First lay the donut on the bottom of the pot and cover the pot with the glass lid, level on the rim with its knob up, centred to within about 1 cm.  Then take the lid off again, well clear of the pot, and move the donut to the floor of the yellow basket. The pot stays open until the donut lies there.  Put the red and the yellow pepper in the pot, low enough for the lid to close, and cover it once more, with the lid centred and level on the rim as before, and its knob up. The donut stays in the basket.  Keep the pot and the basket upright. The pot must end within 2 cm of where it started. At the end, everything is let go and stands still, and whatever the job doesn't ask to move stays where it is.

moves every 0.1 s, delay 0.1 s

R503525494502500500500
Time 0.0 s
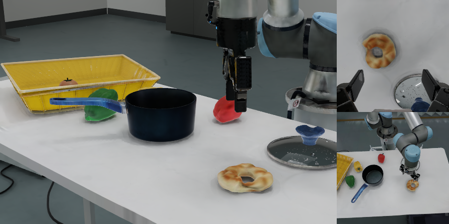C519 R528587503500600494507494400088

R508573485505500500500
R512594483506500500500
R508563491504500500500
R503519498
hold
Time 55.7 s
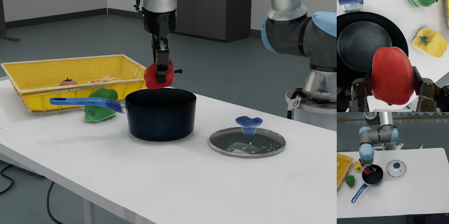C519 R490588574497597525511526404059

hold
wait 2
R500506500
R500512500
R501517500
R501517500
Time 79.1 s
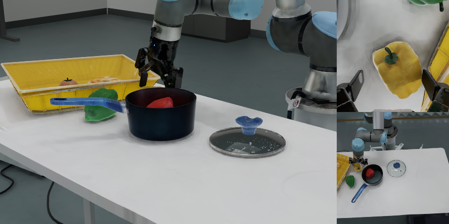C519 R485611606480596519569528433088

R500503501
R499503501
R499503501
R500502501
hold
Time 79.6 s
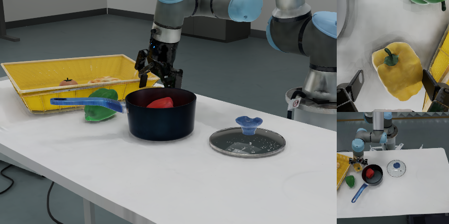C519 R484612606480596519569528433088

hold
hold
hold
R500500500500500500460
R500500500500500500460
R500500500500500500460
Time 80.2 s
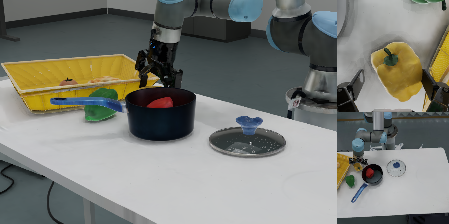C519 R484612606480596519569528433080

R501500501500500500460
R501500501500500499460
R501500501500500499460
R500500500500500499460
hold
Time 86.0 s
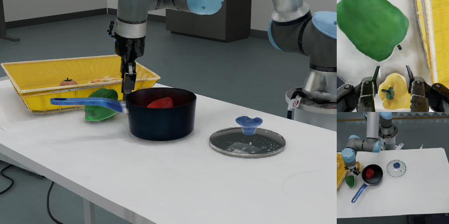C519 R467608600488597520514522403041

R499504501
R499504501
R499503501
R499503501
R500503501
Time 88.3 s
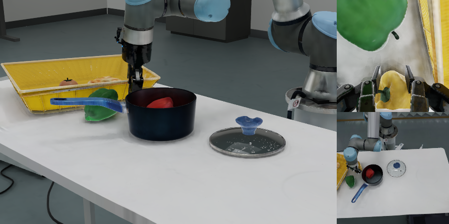C519 R471613603488597520514522403041

R515499505
R515498505
R510498503
R510498502
R512498502
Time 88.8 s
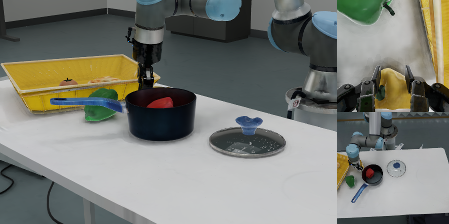C519 R478613606488597520514522403041

R516498503
R516498502
R514499502
R513499502
R512499502
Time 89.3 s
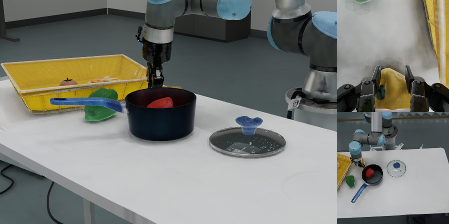C519 R484613607488597520514522403041

R511498501
R510498501
R509498501
R506499500
R505499500
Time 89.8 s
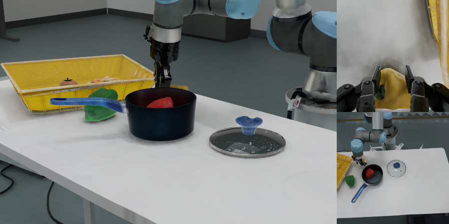C519 R489613608488597520514522403041

R506499499
R507499500
R506498499
R505498499
R505498499
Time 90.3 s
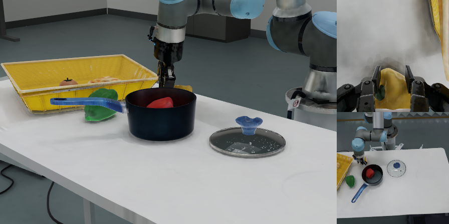C519 R491613608488597520514522403041

R505499500
R504499500
R503499499
R503499499
R503499499
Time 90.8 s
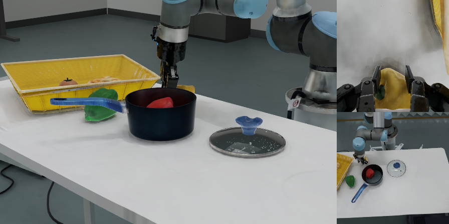C519 R493613609488597520514522403041

R503499499
R503498499
R503498499
R503498499
R503499499
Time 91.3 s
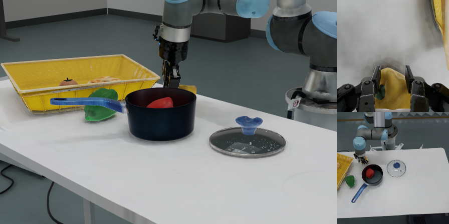C519 R494613609488597520514522403041

R503499499
R503499499
R503499499
R502499499
hold
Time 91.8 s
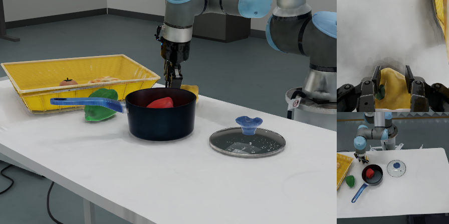C519 R496613609488597520514522403041

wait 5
R506500500
R512500500
R515500501
R513500501
R512500501
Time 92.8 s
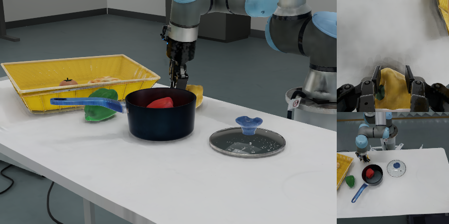C519 R500613609488597520514522403041

R511500500
R510500500
R508500500
R508500500
R507500500
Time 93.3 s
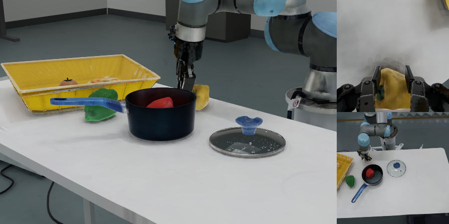C519 R504613609488597520514522403041

R507500500
R506500501
R506500501
R505500501
R504500500
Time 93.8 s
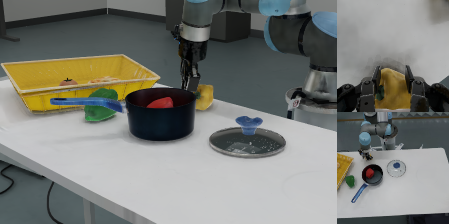C519 R507613609488597520514522403041

R503500500
R503500500
R503500500
R504500501
R503501501
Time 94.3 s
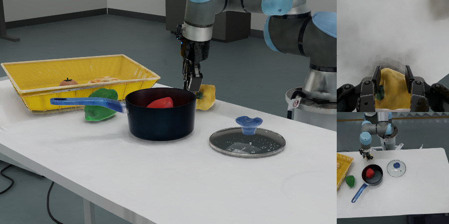C519 R508613609488597520514522403041

R503501501
R503500500
R503500500
R503500500
R503501500
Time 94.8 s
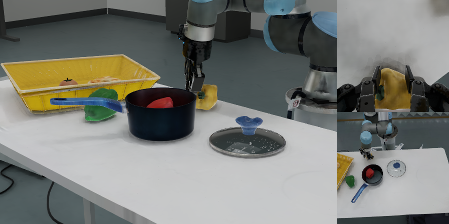C519 R510613609488597520514522403041

R503500500
R503500500
R503500500
hold
hold
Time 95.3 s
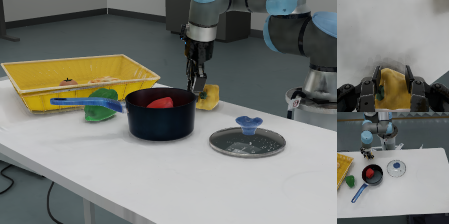C519 R511613609488597520514522403041

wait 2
R498490500
R494469499
R492448498
R494450500
R497472501
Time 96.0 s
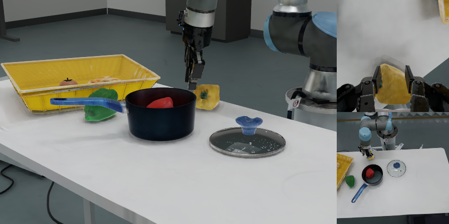C519 R510601608488597520514522403041

R499492501
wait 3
R499500500500499500500
R501500501500496499500
R502501501500492497500
R505502503499488496500
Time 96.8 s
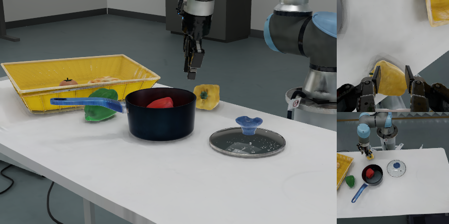C519 R509597609488597520517522404041

R506503504499484495500
R508503505498481494500
R509502505498478493500
R510502505498476493500
R510502505498474494500
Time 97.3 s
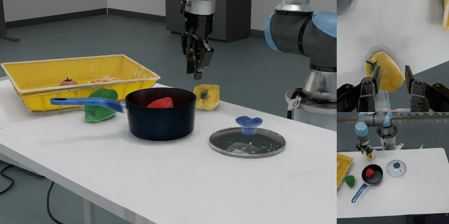C519 R513598610492599514545516412041

R510503505497474494500
R510503505496473494500
R510502504496474495500
R510502504496474496500
R510501504496476496500
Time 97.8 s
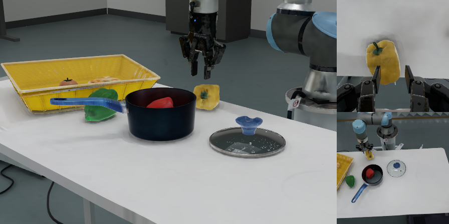C519 R517599612496600507578507438041

R509502503496478497500
R508501502497481498500
R506501502497484498500
R504500502498488498500
R503500502499493499500
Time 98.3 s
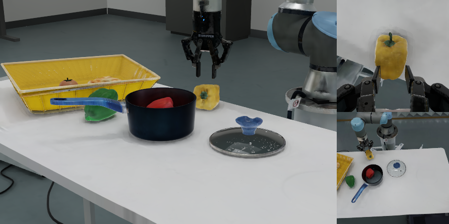C519 R521599613500600501594501466041

hold
hold
hold
hold
hold
R500500500500500500540
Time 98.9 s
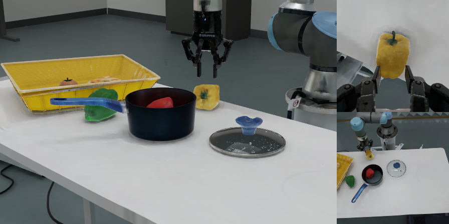C519 R522599613500600500595500470041

R500500500500500500540
R500500500500500500540
R500500500500500500533
R500505499500501500521
R500509499500502500508
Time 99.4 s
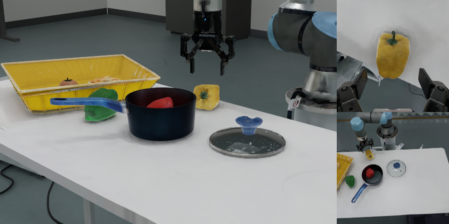C519 R522599613500600500595500470084

R500512499500503500500
R500511499
R500510498500502500500
R500510498500502500500
R500508499
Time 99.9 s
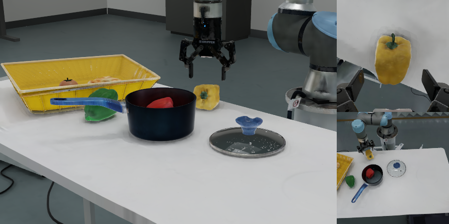C519 R521604613500600500594500466088

R500508500
R500506500
R500507500
R500506500
R500506500
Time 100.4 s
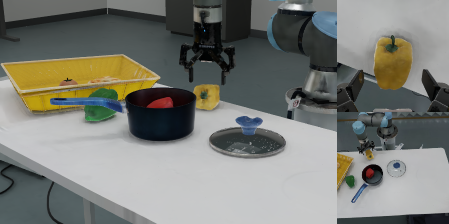C519 R521607613500600500594500465088

R500505500
R500504500
R500504500
R500503500
R500504500
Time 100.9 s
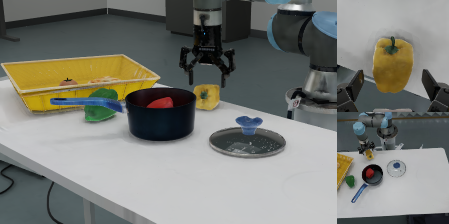C519 R521609613500600500594500465088

R500503500
R501504500
R501503500
R500504500
R500503500
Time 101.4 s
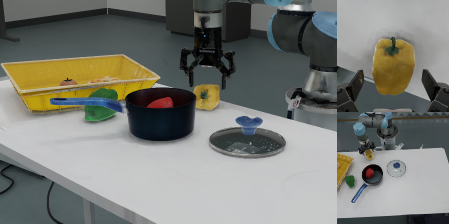C519 R522610613500600500594500465088

R500504501
R500503501
R500504500
R500503500
hold
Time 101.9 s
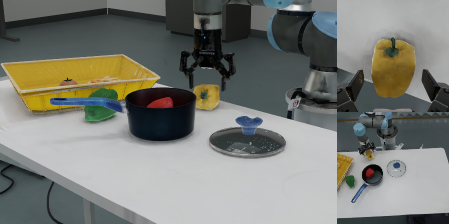C519 R522611613500600500594500465088

hold
hold
hold
R500500500500501500460
R500499500500501500460
R500499500500501500460
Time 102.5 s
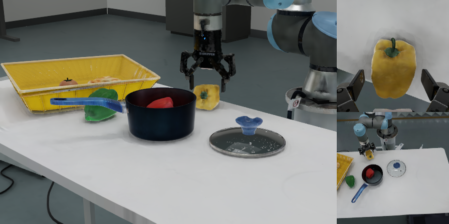C519 R522611613500600500594500465078

R500499500500500500460
R500500500500500500460
R500500500500500500460
R500500500500500500460
hold
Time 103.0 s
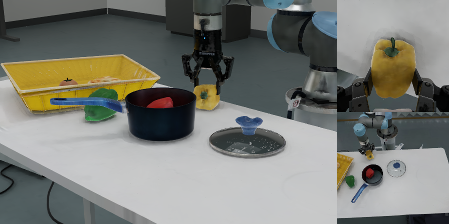C519 R522611613500600500594500465058

R499493500
R497476498
R496454497
R498439498
R501440501
R503456502
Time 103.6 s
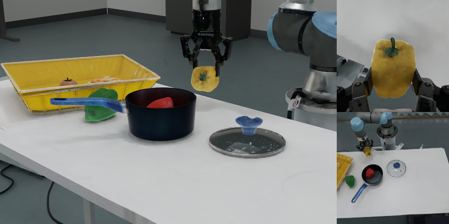C519 R521595612500600500594500465058

R502479501
R501494500
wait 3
R498498498
R495497494500504500490
R490496488500508500490
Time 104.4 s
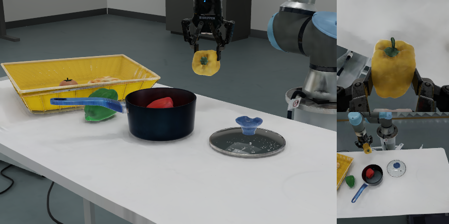C519 R521587612500600500593500464058

R486495481500513500490
R481494474500516500490
R478493468500520500490
R475494463500522499490
R474495459500524499490
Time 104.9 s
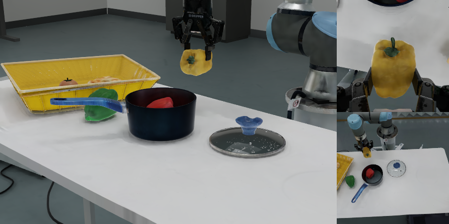C519 R513584602499600500582500443058

R473496456500526499490
R473498454500527500490
R473499453500527500490
R475502453500526500490
R477503455500526500490
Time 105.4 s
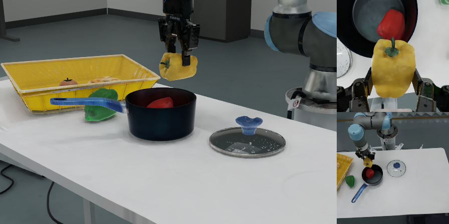C519 R501583581500600500552500415058

R480505457500524500490
R482505460500522500490
R485506465500519500490
R489505472501516499490
R492505479501511499490
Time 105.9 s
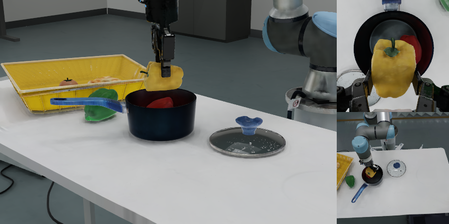C519 R492585563500600500519500402058

R495503486500507500490
R498502494
hold
hold
hold
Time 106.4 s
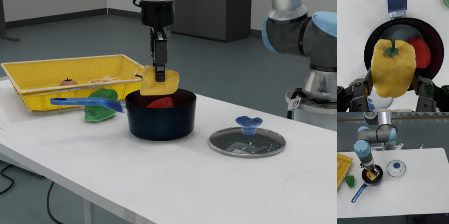C519 R490585559500600500511500401058

hold
R501507501
R501513501
R501517500
R501517500
R501517500
R501514500
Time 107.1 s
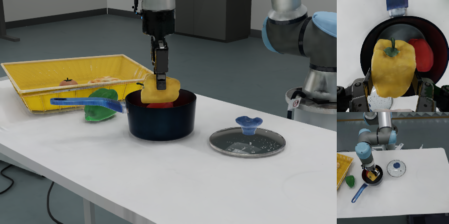C519 R490591559500600500511500401058

R500514499
R500515499
R500517500
R500515500
R500513500
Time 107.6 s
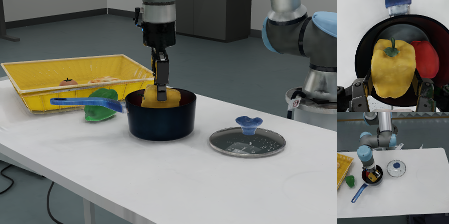C519 R491597559500600500511500401058

R500512500
R500511500
R500510500
R500509500
R500508500
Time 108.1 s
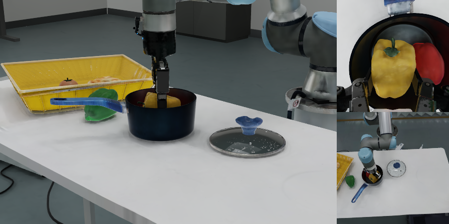C519 R491602559500600500511500401058

R500508500
R500507500
R500507500
R500506500
R500505500
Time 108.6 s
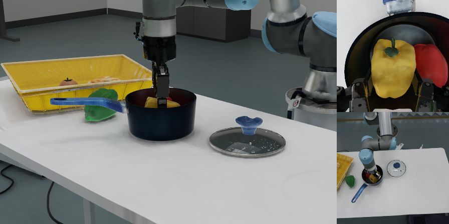C519 R491605559500600500511500401058

R500504500
R499504499
R500504500
R500504500
R500503500
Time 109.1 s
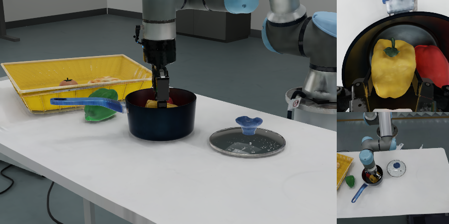C519 R491607559500600500511500401058

R499503499
R500504500
R500504500
R500504500
R500503500
